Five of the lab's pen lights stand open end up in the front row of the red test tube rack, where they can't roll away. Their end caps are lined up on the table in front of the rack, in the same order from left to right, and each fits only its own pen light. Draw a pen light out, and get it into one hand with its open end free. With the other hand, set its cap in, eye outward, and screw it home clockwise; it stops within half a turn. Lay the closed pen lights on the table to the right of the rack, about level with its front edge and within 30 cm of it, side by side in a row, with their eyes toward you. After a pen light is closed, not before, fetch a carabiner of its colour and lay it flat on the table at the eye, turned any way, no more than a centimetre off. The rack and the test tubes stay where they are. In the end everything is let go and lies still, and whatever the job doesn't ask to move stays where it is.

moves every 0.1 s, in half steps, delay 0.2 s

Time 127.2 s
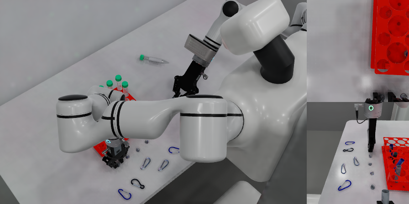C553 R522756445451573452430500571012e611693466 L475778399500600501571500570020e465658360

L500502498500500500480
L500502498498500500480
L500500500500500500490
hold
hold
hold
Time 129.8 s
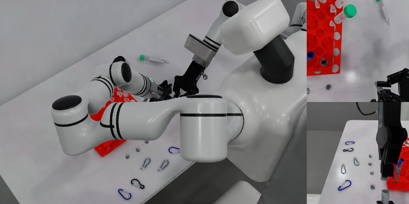C553 R522756445451573452430500571012e611693466 L516745440542581541557441557003e464657358

hold
hold
L501500504
L503502507
L505508507
L507512507
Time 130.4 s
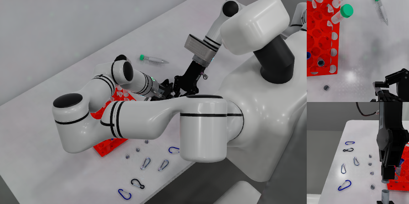C553 R522756445451573452430500571012e611693466 L517745441542581541558441556003e465657360

L509514508
L510514510
L509512508
R498496498 L507508505
R495494495 L505508505519538520498
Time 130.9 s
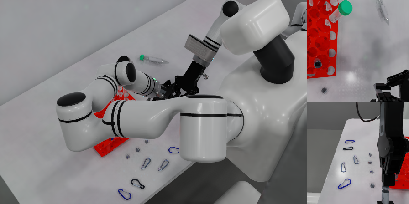C553 R522757446452574453430499571012e611693466 L518748442542581541558441557003e466659361

R495494493 L504508503538574539498
R493490491 L504506501543584542498
R492490490 L505506497543584542498
R492488490 L505506497542582542498
R492488488 L505506497542584542498
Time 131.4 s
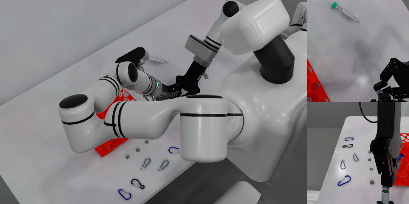C553 R523757446452575454430500572012e611693466 L519748443542580542590456493003e467661362

R492488488 L503506496542584542498
R490488488 L501506496542582542498
R490486488 L501506496543582542498
R490488488 L498506498543582542498
R493490491 L498506498543584542498
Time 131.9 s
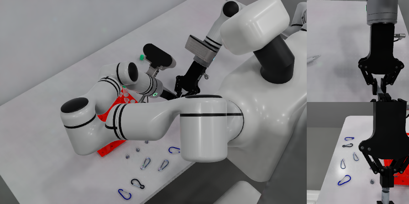C553 R523757446452575454430500572012e611693466 L520749443543580541559509420003e468664361

R493492491 L498506500543584542498
R495492493 L498508500543582542498
R495492493 L496508499545582542498
R493492491 L494506497545582544498
R493492491 L494508497543582544498
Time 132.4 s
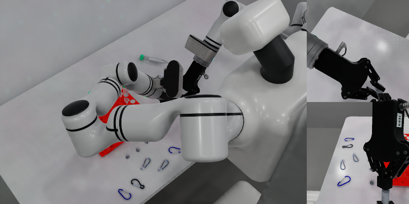C553 R523757446452575454430499572012e611693466 L520749443544580541475554420003e468665361

R495492491 L493508493543582544498
R495492491 L492506490543582542498
R495492491 L500500500500500500498
R497496495 L500500500500500500498
R497496495 L498500498514526513498
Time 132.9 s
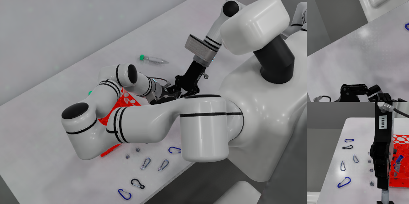C553 R522757446452574453430500572012e611693466 L520750442543580541428558462003e468666360

R497496495 L498498498505510505498
R496496497 L498496498
R498498498 L498496498
L498496498
L498496498
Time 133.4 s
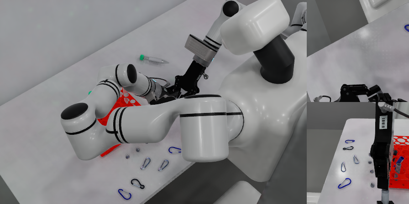C553 R522756445451573453430500571012e611693466 L519749441543580541421555475003e468665359

L498496498
hold
hold
R502502502
hold
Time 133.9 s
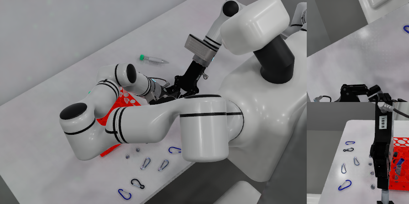C553 R522755444451573452430499571012e610692466 L519749441543581541421555475005e467664358

R503506505 L498496500500500500527
R503508505 L496494497500500500527
R503514507509490497490 L490480490496492497520
R502520513519480497490 L485470481493484493500
R497524516533462498490 L475482469479468490500
R495528519543448495490 L471498456467452490500
R490528523551438497490 L469514446459438491500
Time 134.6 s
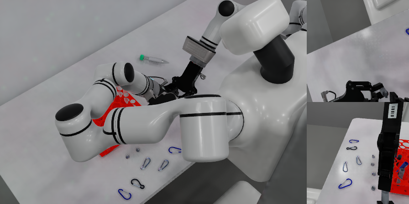C553 R520757444457577453420492559012e604690468 L517744438542581540429557459027e465661356

R488530524555432497490 L466524439453428490500
R486530522555432497490 L465530435453422492500
R484526522555432497490 L464530437454420494500
R484526524555432497490 L467534435458420497500
R482526523555432499490 L467538435462418499500
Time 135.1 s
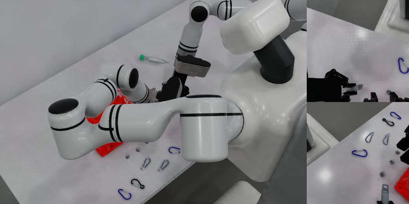C553 R517763446481595474402479496012e585682470 L509751422527592528484532407027e464656355

R482524523555434499490 L469542434465416502500
R482522521553438499490 L469544434465412504500
R482526519543448499490 L472546436470416507500
R484532520535458500490 L476548439474420510500
R490534521520478501490 L481542446480434509500
